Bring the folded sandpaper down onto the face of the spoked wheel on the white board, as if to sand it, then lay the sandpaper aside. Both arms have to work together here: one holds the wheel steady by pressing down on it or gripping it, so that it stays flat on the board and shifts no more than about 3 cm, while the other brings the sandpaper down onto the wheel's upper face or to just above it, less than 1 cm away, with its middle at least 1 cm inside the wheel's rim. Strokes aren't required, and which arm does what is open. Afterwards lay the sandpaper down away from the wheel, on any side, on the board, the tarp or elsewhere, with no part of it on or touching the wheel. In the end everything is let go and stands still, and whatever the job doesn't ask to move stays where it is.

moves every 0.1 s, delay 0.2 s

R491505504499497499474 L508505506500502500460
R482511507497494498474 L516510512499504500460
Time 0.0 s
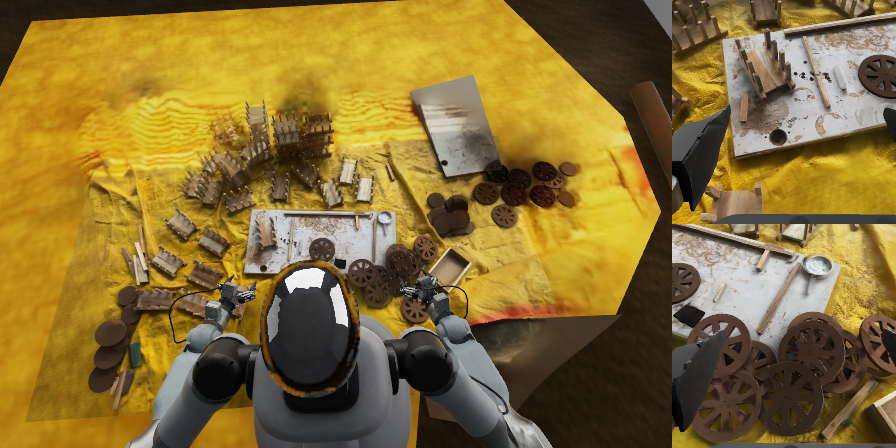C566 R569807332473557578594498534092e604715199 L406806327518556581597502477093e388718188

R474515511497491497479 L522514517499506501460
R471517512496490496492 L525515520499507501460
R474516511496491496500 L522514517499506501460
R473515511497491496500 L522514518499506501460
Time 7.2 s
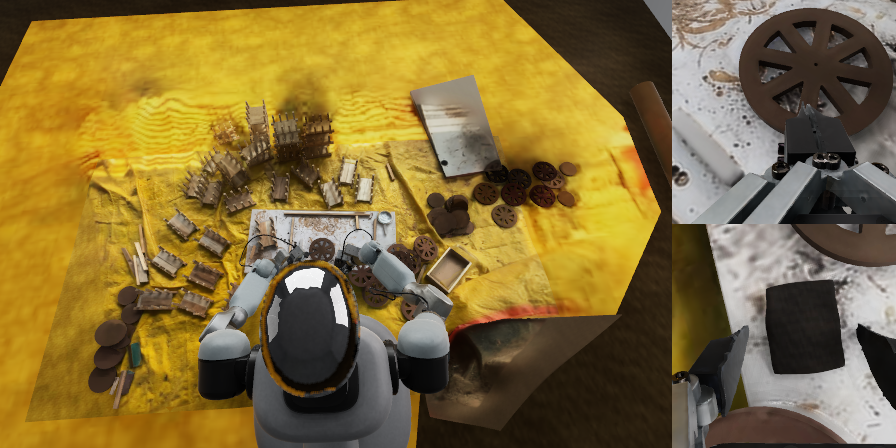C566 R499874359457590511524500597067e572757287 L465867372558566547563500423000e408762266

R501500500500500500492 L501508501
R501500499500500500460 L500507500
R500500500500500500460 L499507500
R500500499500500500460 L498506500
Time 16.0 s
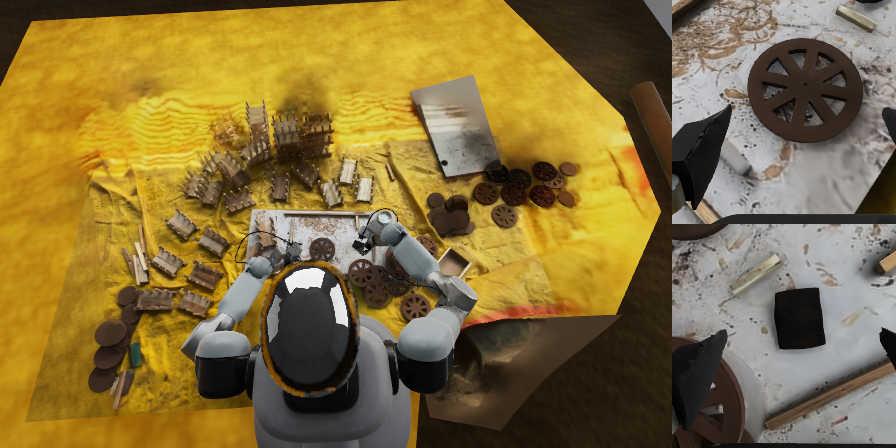C566 R524856381463590522551500586091e588747291 L463852369557567547564500423092e397758258

R499498502 L500496503
R499498502 L501496503
R499498502 L501495503
R499498501 L500496503
L500498502
hold
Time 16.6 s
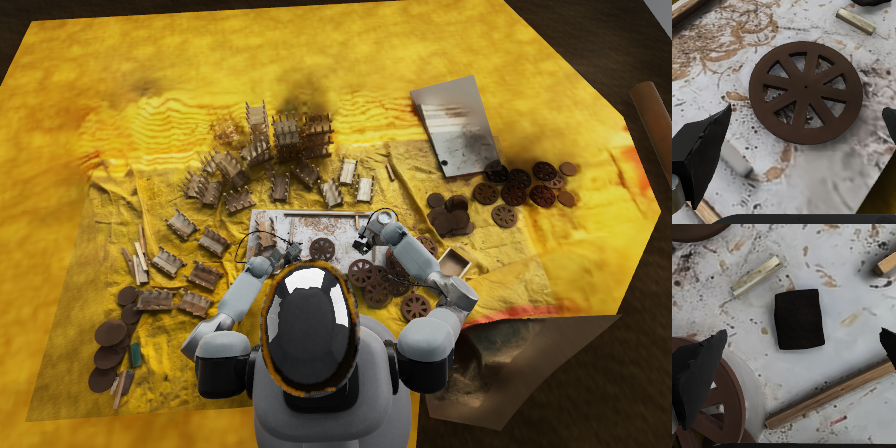C566 R524855381463590522551500586091e588746291 L463852370557567547564500423092e397758258

hold
hold
hold
hold
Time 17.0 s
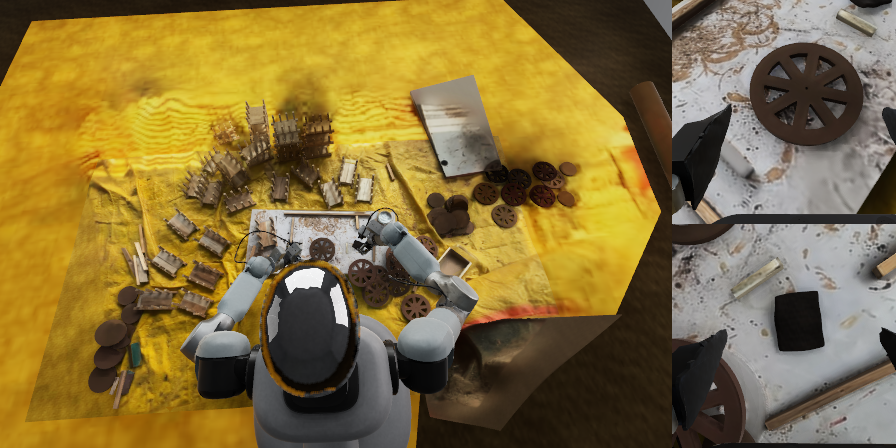C566 R524855381462590522551500586091e588746291 L463851370557567547564500423092e397758258

hold
hold
hold
hold
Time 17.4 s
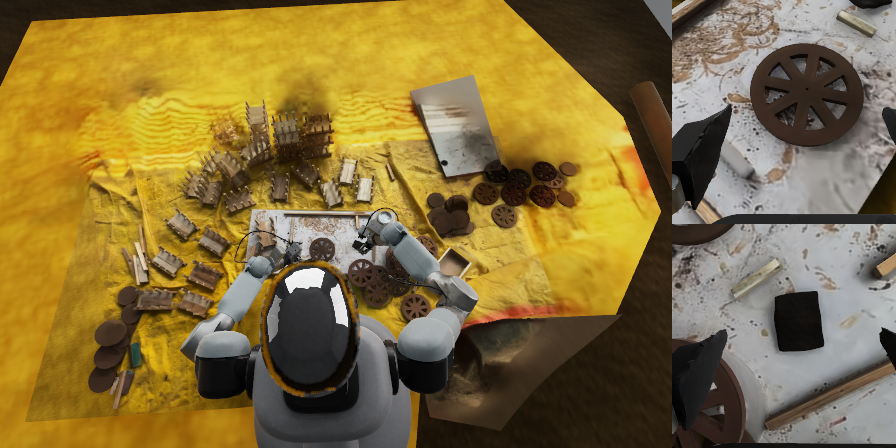C566 R524855381462590522551500586091e588746291 L463851370557567548564501423092e397758258

hold
hold
hold
hold
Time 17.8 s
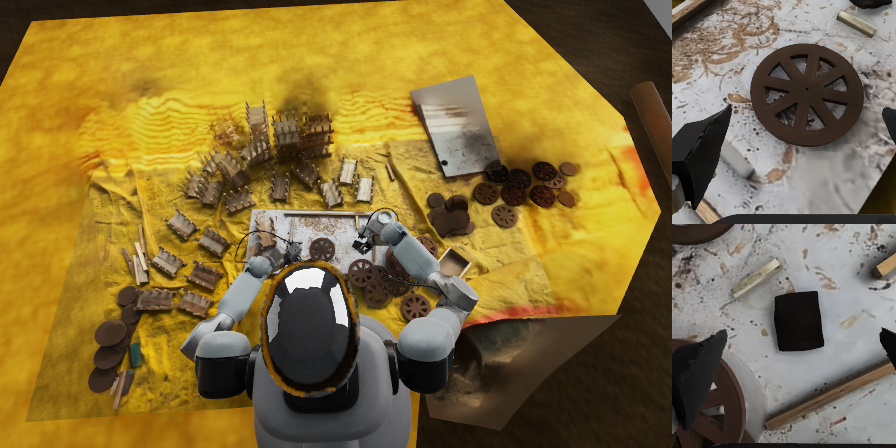C566 R524855381462590522551500586091e588746291 L463851370557567548564501423092e397758258

done
